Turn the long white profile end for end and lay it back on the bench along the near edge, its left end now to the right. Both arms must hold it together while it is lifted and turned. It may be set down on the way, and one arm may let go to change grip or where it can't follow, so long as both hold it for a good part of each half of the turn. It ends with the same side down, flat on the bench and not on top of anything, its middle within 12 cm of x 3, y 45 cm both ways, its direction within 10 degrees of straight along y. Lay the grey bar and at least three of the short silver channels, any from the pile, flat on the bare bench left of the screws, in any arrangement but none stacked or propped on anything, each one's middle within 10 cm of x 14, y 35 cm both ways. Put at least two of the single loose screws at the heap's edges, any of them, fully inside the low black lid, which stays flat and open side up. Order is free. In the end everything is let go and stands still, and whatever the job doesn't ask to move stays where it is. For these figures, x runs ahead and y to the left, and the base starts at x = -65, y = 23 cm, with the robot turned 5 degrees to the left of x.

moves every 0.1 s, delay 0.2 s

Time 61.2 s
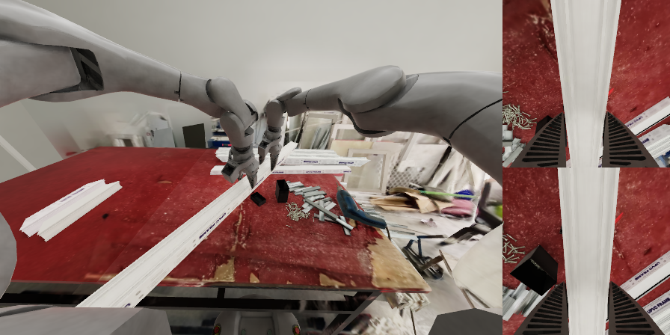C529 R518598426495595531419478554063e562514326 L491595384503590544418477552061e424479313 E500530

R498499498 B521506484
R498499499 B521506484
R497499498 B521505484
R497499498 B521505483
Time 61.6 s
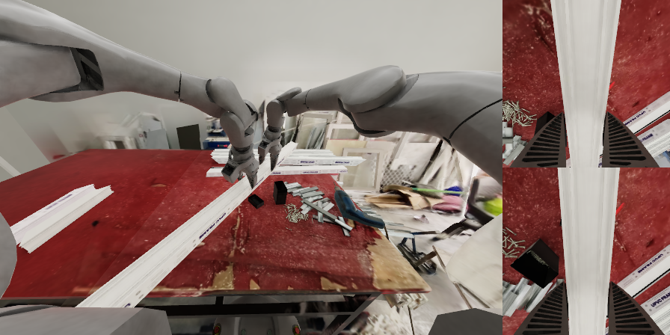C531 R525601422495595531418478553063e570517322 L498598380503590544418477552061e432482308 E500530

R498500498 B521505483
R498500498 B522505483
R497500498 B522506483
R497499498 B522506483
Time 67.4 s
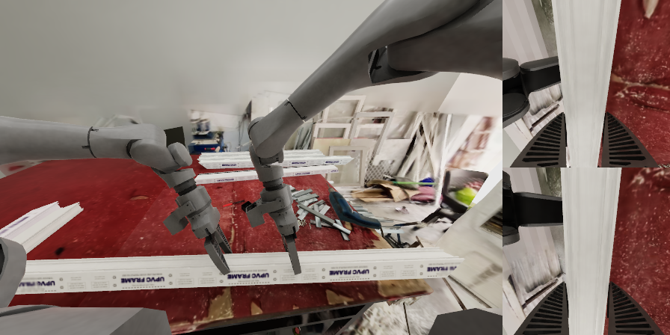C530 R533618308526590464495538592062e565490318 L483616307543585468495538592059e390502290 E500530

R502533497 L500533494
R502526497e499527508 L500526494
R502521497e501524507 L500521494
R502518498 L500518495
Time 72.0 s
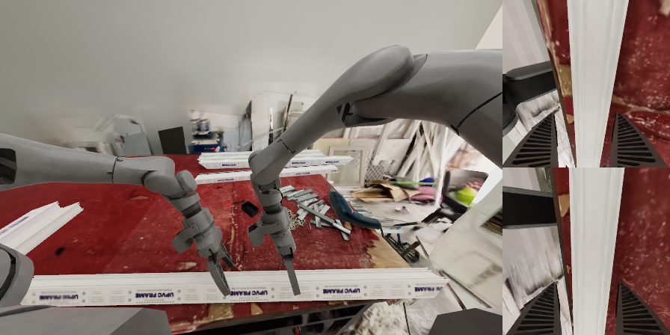C530 R533636307527588462496541591090e564506324 L482634306544583465496541591091e393510296 E500530

R505470538507507500495 L471472530504497506500
R514486536508508500495e522491496 L472482530505496507500
R520494534508509500500e527497497 L473487528505496508500
R511496520505506501500 L483493518504498506500e505482498
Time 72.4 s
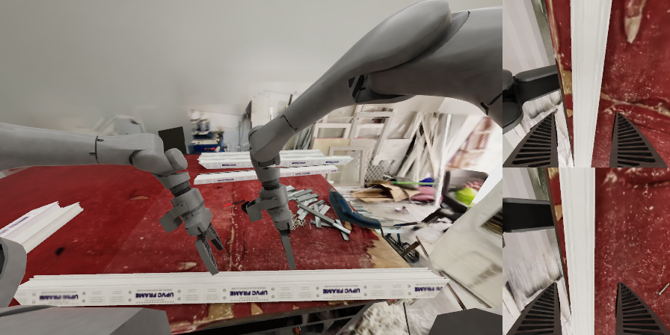C529 R533623319525590465502535594087e565497321 L472621314540586467492539592091e391503291 E500530

R513499519505507501495 L482496519504497507500e507481501
R519500525507509501495 L478494527506496508500
R523500529507510501500 L473495530507495510500
R514499518504507501500 L480499519505497507500
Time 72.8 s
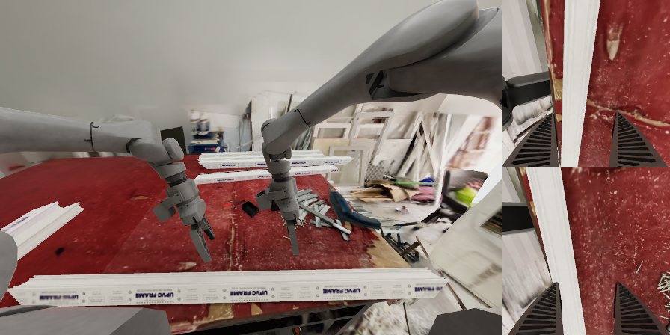C529 R540623329521593471511527596082e573497320 L465618322533590473485533593091e392497290 E500530

R513500520505507501495 L480498519505497508500e508485502
R518501527507509501495 L475497524505495509500e510483503
R523500530507511501500 L472493530507495510500
R514499519504507501500 L481497519505497507500
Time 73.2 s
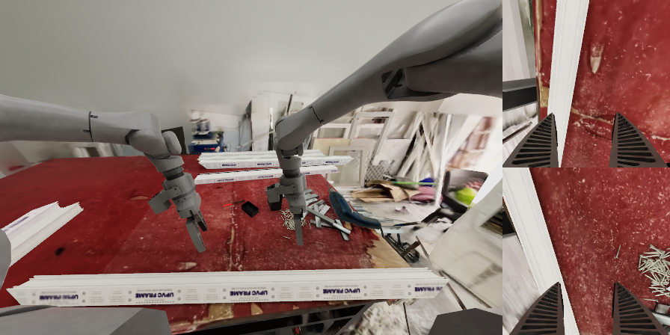C529 R547624337518595476520521596077e580497319 L457617329525595480477526594091e394493290 E500530

R513499520504507502494 L481498517504497507500
R518500526506509502494 L476497522505495509500
R522500532508511502500 L472495528507494510500
R513499520505507502500 L481497518505497506500e509487502
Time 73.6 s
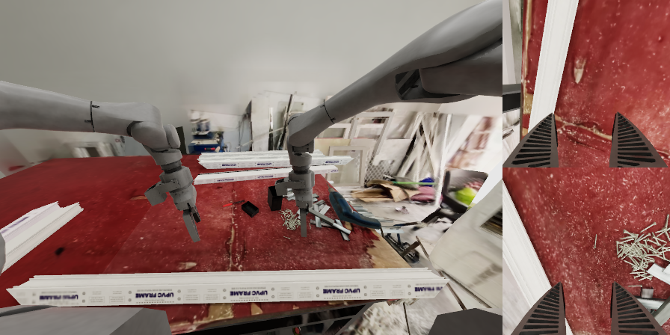C529 R555624346514597480531515594071e587498318 L449615337516598487469517594091e396489291 E500530

R513499520504507502500 L482497517505497506500e510486502
R517500526505509503500 L478493527507496508500
R522501532506511503500 L472493529507495510500
R514502521504507502500 L481496517505496506500
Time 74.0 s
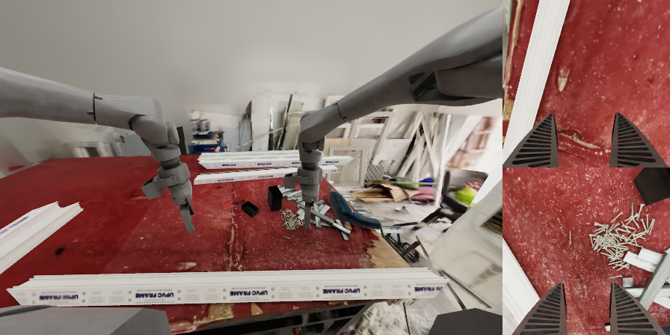C529 R562625355510598485541509591070e592499316 L441614345507600494462508592091e399485292 E500530

R515502520504507502486 L492500506502499503500
R519502525505509502486 L497501501e507492501
R522502529506510502493 L498501501e508491501
R514501520504507502500 L499497506
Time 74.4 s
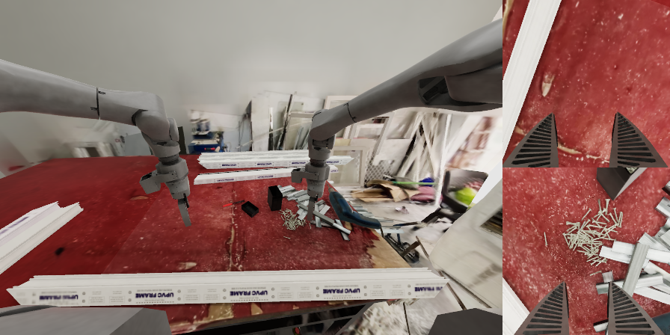C529 R569625364506599490551505586058e597501314 L436613350500600499458501591091e401483293 E500530

R511501515503506503500 L499499505
R510501515503505503500 L498500502
R510501514503505502500 L498501502
R508501512502504501500 L499501502e506493500
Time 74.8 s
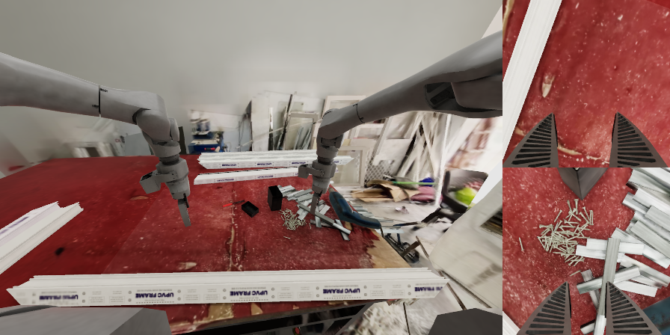C529 R575626372503600496559502581054e600504313 L435613350500600499459501591091e403481293 E500530

R506501510502504501500 L499501502e507492500
R504501508501503502500 L499497506
R503501506501503502500 L498499504
R503500506 L499500502
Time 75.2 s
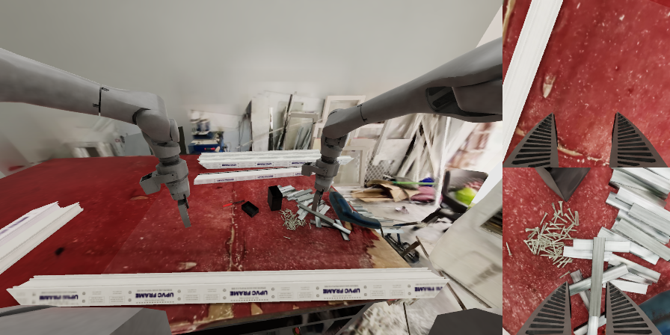C529 R579626376502600498563500578054e602505312 L435613350500600499459501591091e404480293 E500530

R503500505501502501500 L499500502
R503500505 L499500502
R503500505501502501500 L499500502
R502500505 L499500502e506494500
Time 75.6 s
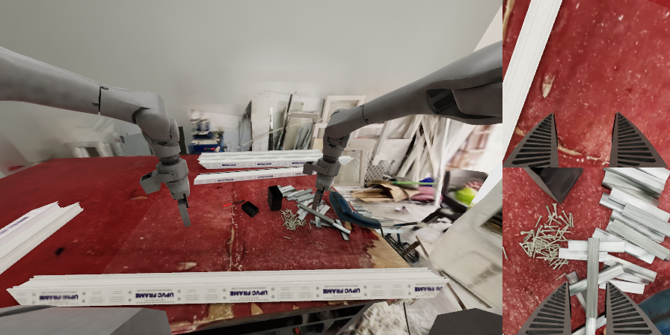C529 R580626378500600499565501576054e602506312 L435613350500600499459501591091e405479293 E500530

R500500503 L498501502e506494500
L498499505
L499499504
L499500503
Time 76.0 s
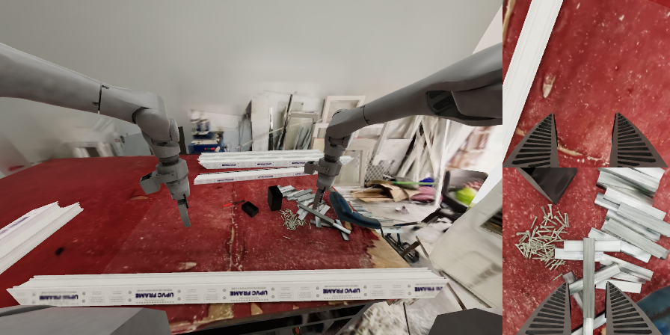C529 R581626379500600499566500575054e603507312 L435613350500600499459501591091e406478293 E500530

L499500503
L499500503
L499500502
L499501501
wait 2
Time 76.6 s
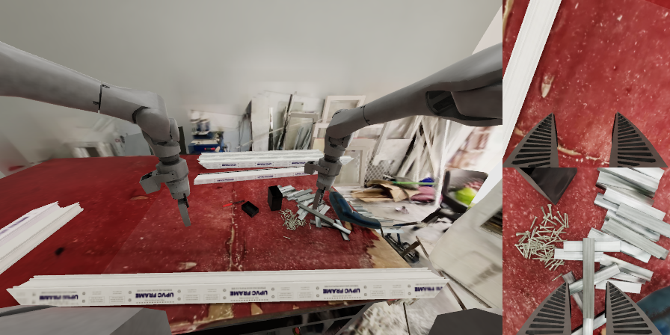C529 R581626379500600500566500575054e603507312 L435613351500600500459500591091e406478293 E500530

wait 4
R492504509501500500489
R483508518501499500489
R487522514500499499492
R494534506
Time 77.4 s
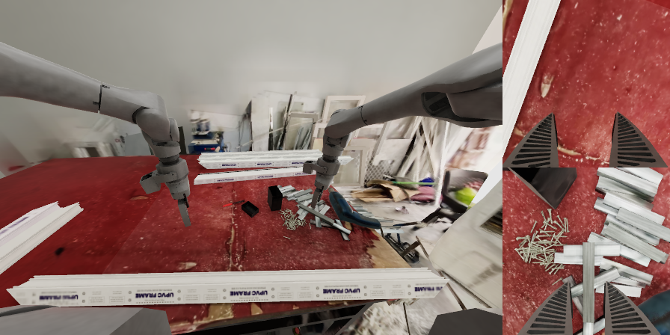C529 R579627382499600500566500575046e601508314 L435613351500600500459500591091e406478293 E500530

R499525501
R500519499
R500519500
R501517499
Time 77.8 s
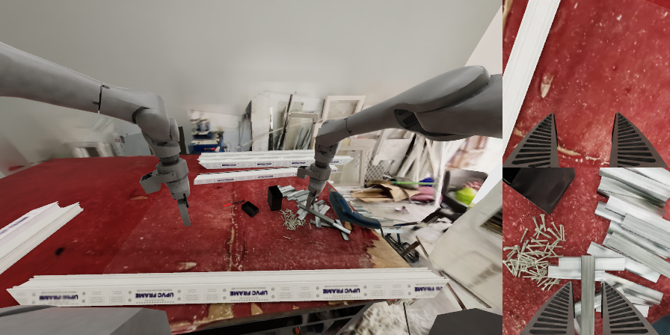C529 R576636385500600500566500575043e596515317 L435613351500600500459500591091e406478293 E500530

R501510499
R501504500
hold
R500500501500500500460
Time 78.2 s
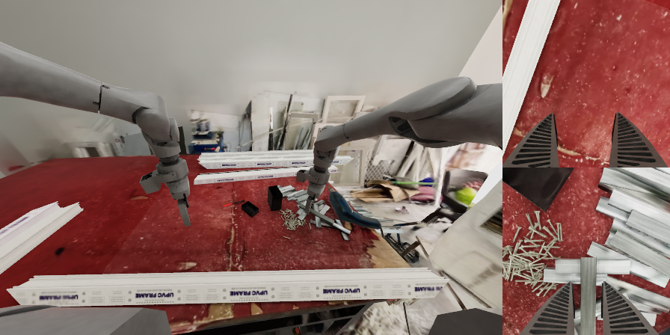C529 R576641385500600500566500575043e596518318 L435613351500600500459500591091e406478293 E500530

R500500501500500500460e502504499
R501500500500500500477e503504498
R505501497500500499478
R504501497500500499478
